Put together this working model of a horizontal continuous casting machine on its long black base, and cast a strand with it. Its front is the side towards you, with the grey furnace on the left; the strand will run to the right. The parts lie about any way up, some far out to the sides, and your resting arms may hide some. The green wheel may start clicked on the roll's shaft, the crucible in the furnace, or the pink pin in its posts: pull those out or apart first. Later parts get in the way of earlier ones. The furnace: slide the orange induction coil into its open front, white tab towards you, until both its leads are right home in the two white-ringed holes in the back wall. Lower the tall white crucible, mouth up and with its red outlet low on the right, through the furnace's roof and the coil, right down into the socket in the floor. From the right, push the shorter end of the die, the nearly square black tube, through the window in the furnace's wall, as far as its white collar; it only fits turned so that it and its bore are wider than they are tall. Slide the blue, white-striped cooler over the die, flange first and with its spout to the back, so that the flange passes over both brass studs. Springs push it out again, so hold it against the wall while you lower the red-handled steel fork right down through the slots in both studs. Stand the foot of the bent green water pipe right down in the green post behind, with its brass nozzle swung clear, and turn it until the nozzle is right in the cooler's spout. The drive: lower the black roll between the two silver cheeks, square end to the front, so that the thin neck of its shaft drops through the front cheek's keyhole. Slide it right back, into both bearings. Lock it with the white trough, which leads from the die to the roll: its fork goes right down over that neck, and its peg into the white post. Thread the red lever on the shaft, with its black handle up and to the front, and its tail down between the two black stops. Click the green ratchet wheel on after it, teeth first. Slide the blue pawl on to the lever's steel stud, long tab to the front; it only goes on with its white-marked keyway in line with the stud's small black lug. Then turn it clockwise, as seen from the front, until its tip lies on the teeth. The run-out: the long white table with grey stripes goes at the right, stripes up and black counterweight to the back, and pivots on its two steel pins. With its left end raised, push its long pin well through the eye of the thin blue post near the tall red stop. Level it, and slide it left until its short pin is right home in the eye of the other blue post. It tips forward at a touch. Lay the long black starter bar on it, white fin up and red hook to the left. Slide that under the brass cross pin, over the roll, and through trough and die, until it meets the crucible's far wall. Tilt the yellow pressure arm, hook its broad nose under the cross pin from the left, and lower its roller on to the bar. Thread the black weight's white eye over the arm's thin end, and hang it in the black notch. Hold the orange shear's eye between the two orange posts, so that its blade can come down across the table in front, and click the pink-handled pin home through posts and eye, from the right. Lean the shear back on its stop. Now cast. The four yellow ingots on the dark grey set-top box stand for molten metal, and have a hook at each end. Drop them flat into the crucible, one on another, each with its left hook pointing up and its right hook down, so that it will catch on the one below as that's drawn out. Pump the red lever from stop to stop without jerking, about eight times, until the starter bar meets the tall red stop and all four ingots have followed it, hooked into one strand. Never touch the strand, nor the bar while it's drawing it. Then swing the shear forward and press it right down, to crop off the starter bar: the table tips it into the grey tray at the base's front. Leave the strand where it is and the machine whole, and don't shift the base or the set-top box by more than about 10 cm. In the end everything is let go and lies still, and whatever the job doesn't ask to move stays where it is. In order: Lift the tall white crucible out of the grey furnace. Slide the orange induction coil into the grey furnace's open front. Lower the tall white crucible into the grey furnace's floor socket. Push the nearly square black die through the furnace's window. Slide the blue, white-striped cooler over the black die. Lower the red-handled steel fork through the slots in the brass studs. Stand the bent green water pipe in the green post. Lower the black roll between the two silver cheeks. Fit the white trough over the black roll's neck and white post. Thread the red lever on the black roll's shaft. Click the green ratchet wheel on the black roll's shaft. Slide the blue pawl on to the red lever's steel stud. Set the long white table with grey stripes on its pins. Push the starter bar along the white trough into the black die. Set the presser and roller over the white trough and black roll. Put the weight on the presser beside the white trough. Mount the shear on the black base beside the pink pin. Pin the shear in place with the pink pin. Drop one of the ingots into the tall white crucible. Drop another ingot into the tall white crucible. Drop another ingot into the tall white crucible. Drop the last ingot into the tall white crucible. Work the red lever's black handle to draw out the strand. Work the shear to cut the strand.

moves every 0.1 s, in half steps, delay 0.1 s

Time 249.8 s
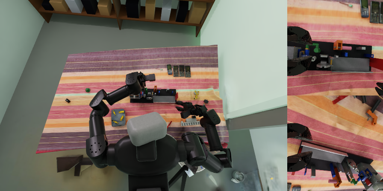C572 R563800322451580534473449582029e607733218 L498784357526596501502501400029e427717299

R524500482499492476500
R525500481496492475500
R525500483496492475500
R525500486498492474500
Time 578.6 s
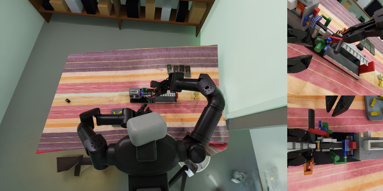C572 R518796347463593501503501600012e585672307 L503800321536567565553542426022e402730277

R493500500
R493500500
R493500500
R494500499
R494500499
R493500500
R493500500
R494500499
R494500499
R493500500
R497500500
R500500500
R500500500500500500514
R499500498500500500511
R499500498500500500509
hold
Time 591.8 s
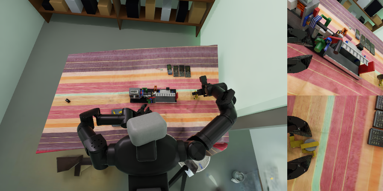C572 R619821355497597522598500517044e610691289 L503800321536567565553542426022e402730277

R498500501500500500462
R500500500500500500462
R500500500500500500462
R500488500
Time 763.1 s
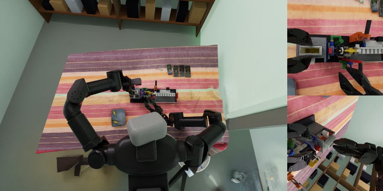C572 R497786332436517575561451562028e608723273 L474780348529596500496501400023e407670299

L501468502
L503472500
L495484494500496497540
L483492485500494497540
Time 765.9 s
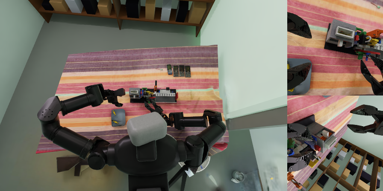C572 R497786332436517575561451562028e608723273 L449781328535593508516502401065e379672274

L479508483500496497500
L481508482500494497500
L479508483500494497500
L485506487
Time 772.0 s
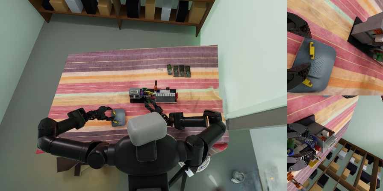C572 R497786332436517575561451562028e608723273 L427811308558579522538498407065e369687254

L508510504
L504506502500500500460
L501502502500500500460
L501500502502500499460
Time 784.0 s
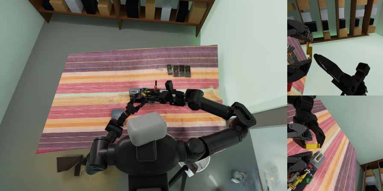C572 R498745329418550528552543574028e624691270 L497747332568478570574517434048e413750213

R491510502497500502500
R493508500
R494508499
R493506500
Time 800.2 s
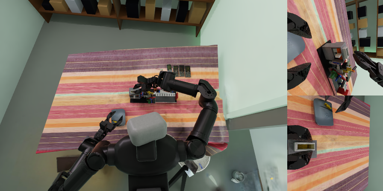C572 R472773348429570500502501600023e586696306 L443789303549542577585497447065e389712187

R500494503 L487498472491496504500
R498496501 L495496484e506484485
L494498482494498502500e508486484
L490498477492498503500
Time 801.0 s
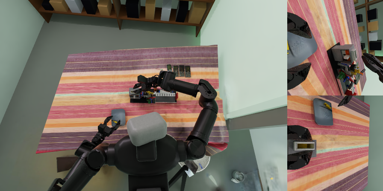C572 R472772348429570500502501600023e586696306 L438789294542553574588497452065e390702181

L493500480492498503500
L493496480491496504500
L489498476486494505500
L491496474486494505500
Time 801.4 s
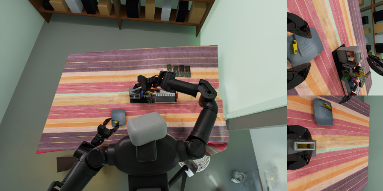C572 R472772348429570500502501600023e586696306 L435790289538560571589498455065e390697179

L490496477489494506500
L496496485492496503500
L496498485491496504500
L493498485489496506500
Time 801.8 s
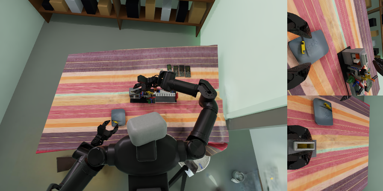C572 R472772348429570500502501600023e586696306 L433790285532566567591498458065e391692177

L495496484489496506500
L495496486489496506500
L498496487491496504500
L501496494
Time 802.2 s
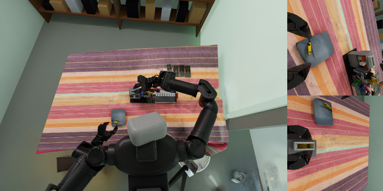C572 R472772348429570500502501600023e586696306 L431790282527573563592499462065e391690177

L501498492494498502500
L497500490491496502500
L500498493492496503500
L500498493494498505500
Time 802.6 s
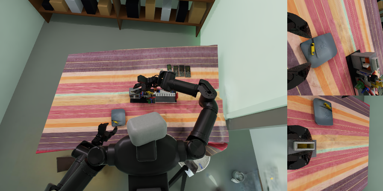C572 R472772348429570500502501600023e586696306 L430790280523577560593500464065e391689177

L502496493494498502500
L501496494494498502500
L499498496494498502500
L500496497495498504500
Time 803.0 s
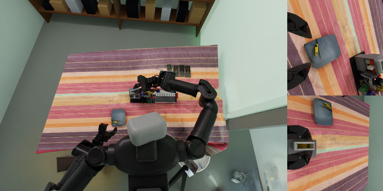C572 R472772348429570500502501600023e586696306 L429791278520580556594500466065e390690177

L502500499494498505500e482504516
L506504498492496503500e478512524
L506504498491498504500
L506504498491498504500
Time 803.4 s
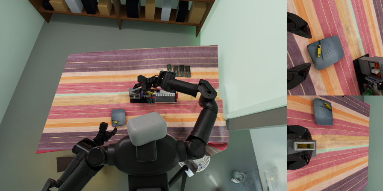C572 R472772348429570500502501600023e586696306 L428792277515584552595502469065e388692180

L504502502491498504500
L506502501494498502500
L506498505
L507498500e492500509
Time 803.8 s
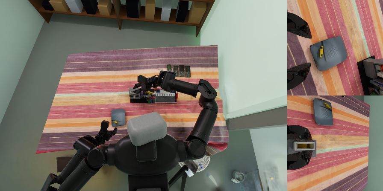C572 R472772348429570500502501600023e586696306 L428793277511587547596503471065e386696183

L507500500e492498509
L504500499
L503500498
L504500499
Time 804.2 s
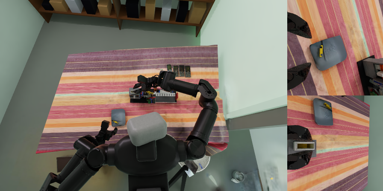C572 R472772348429570500502501600023e586696306 L429793277512587547596503471065e385697184

L504500499
hold
L503500498
L503500498
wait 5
L504510505
L504520512
L504526515
L504526515
L504528515
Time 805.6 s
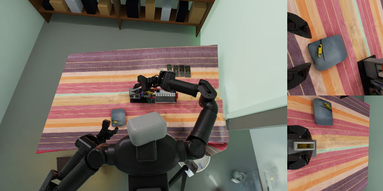C572 R472772348429570500502501600023e586696306 L429796279512587547596503471065e384700187

L503520510
L503518510503498500500
L504522515
L502528513e488518527
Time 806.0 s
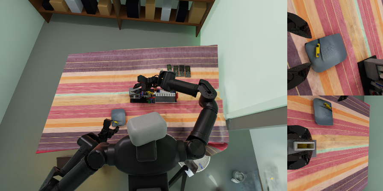C572 R472772348429570500502501600023e586696306 L430800281512587548596503471065e383704190

L502528516e486518528
L502528513
L503520510
L501518512
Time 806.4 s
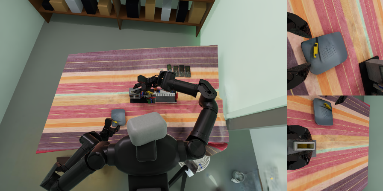C572 R472772348429570500502501600023e586696306 L431806284512587548596503471065e381708195

L501522514
L502526516
L501518512
L500514510
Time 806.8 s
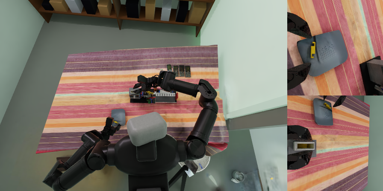C572 R472772348429570500502501600023e586696306 L432810286512587548596503471065e381711197

L498516511
L500516510
L500512507
L499506506502500499460
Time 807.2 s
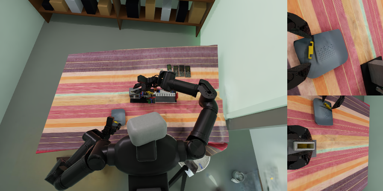C572 R472772348429570500502501600023e586696306 L432812288512587548596503471065e382714199

L500502503502500499460
L497502500500500500460
L497502500500500503460
L497502500500500503460
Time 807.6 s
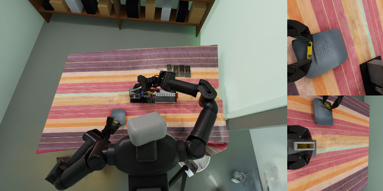C572 R472772348429570500502501600023e586696306 L432813288512586549596502471048e382714199

L497502500498500501460
L499490498
L499478498
L498478501
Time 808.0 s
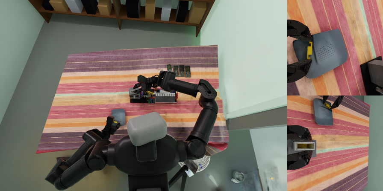C572 R472772348429570500502501600023e586696306 L432812288512587548596503471048e381714199

L497476502
L497474500
L500468503
L498468501
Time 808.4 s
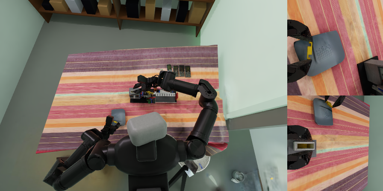C572 R472772348429570500502501600023e586696306 L432807288512587548596503471048e381712198

L497480502e504496489
L497482502e504498489
L498476501
L500468503
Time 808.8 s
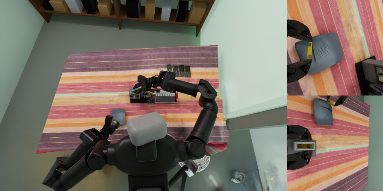C572 R472772348429570500502501600023e586696306 L432802288512587548596503471048e381711197

L497468502
L497468502
L497476502
L500488503
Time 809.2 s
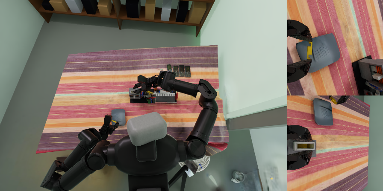C572 R472772348429570500502501600023e586696306 L432796288512587548596503471048e381709196

hold
hold
hold
R509492498504496502500 L500492507502506496490
R518486494510490503500 L501486514502512493490
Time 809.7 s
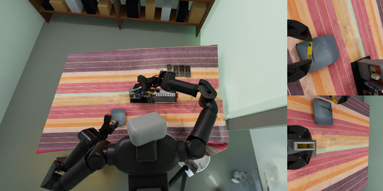C572 R472771348428570500501501600023e587695306 L432795288513587548596502470048e381709196

R527484492511488504500 L496482521502514493490
R526484491511488504500 L494482522501514494490
R521492494507494502500 L491488517502510499490
R517490492507492502505 L494488515502510496490
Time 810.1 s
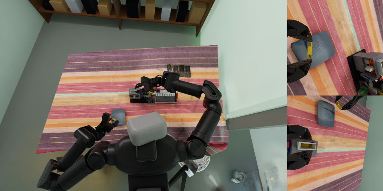C572 R476768347426567500494493600023e592694303 L433792292523585547592497461048e378705198

R521486491510488503505 L497486515501514494490
R525484493511488504500 L491484522501514494490
R525484493511490504500 L491484522502514493490
R520492493507492502500 L492488516502510496490
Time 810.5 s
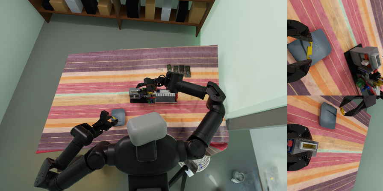C572 R479765346424565499486486598027e596693301 L434789294532583545587492452048e376703200

R520490493507492502500 L494490515500510497490
R521486491510490503500 L499486516501512494490
R525484493511490504500 L496484521502514493490
R524484492511488504500 L499484521502514493490
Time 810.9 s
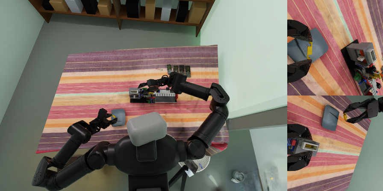C572 R483761345422563498480479596027e600692298 L434786297540582542582488445048e374701203

R521492494507492502500 L495490516502510496490
R518492494507492502500 L499490516502510496490
R521488491508490504500 L502488516501512494490
R525486493510490503500 L503484518502514493490
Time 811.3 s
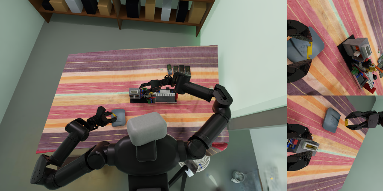C572 R487758343421561496474472592027e604692296 L435784299548579538576484437048e373700206

R527486492510488503500 L503484520502514493490
R518488494507492502500 L499490516502510496490
R520490497507494502500 L502490516502510496490
R522486493511490504500 L507488515502512493490
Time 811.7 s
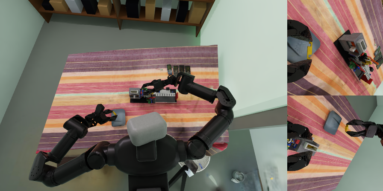C572 R491755342420559494468466588027e607691293 L437781302555576534570481431048e371698210

R526486495511488504500 L509486518502514493490
R528488497510490503500 L509488516501514494490
R519492498507494502500 L507490512502512496490
R518490497508492504500 L507492512502512496490
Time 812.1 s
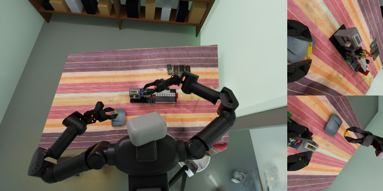C572 R495752340418557492463458583027e609691290 L440778304562573529561478424048e369697215

R521486494510490503500 L511490512501512494490
R526486495510490503500 L514488515501514492490
R526484495511490504500 L515488513501516492490
R520490500508494504500 L508494511501510494490
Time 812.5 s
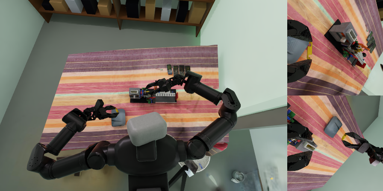C572 R499749338417555489458451576027e611691289 L443775307568569523552476418048e368695220

R520492497507494502500 L511492512501510494490
R522488493508490504500 L517490512500512493490
R525486496511490504500 L518486517501514494490
R526486498511490504500 L518488514501516494490
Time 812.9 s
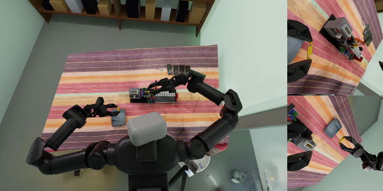C572 R502745337416553487454445570027e612691287 L446773309573566518544474414048e367693227

R520490497507492502500 L513492510501512494490
R517494499506494501500 L510492510501510494490
R518490494507492502500 L514488512501510494490
R522488496510490503500 L519486515501512494490
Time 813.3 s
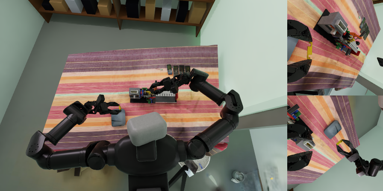C572 R506743336416552485451440563027e613690286 L449771311578562511535473410048e366690235

R523490497510492503500 L519486515501514494490
R520490497508492504500 L518488514501514494490
R511496494508492504500 L518490514501512494490
R501502494507494502500 L520492513501512494490
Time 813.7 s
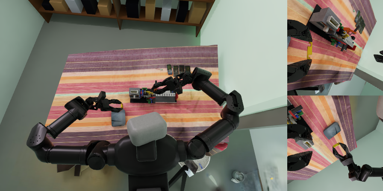C572 R510740335416551482449434555027e613690286 L454767314581558505525472407048e367685245

R494502492504494502500 L520490510499512496490
R494502492504494502500 L520490510499512496490
R494504492505494504500 L521488514501512494490
R495504494504496502500 L517490512501510494490
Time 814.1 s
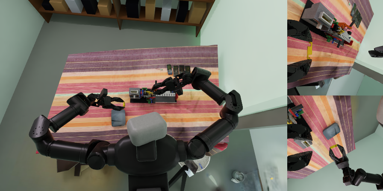C572 R509740333416550480448431550027e613691287 L459765316584554498516471406048e368682254

R499504498 L518492511501510494490
L523492510501510494490
L524490512501512494490
L524488512501512494490
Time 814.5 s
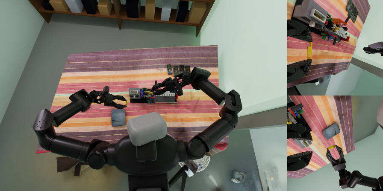C572 R508740333416550480447430549027e612691287 L463762318586551491507471405048e371681261

L525490513501512494490
L522492509501510494490
L520492510502510496490
L523490510501510494490
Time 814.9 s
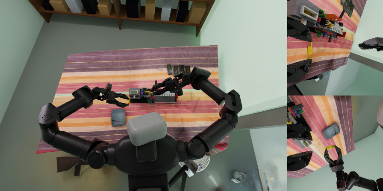C572 R508740333416550480447430549027e612691287 L468760319587547485499471404048e375680269

L527488512501512494490
L526492511501512494490
L526490511502512493490
L522492509501510494490
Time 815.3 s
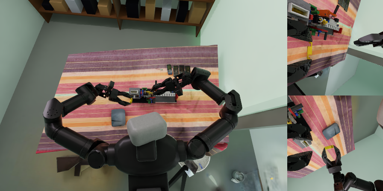C572 R508740333416550480447430549027e612691287 L473758321587543478489472405048e379681275

L523492510501510494490
L526492511501510494490
L527490509501510494490
L527490509502512493490
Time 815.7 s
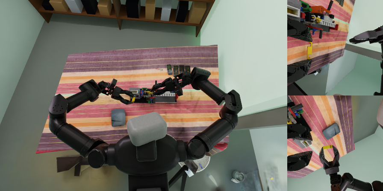C572 R508740333416550480447430549027e612691287 L478756322587540471481473406048e383682281

L528490511502512493490
L524492509501510494490
L524492509501510494490
L526492511501510494490
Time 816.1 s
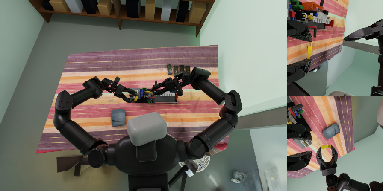C572 R508740333416550480447430549027e612691287 L483754324586536465473474407048e388683286

L527490509501510494490
L524490509501510494490
L523492510502510493490
L522492509501508494490
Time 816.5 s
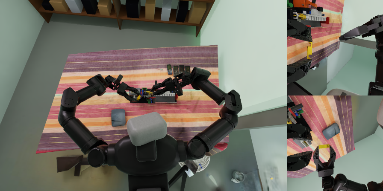C572 R508740333416550480447430549027e612691287 L487752325585533458465476409048e393685291

L518494507500506497490
L515494506502506496490
L515494506502506496490
L515496506500506497490
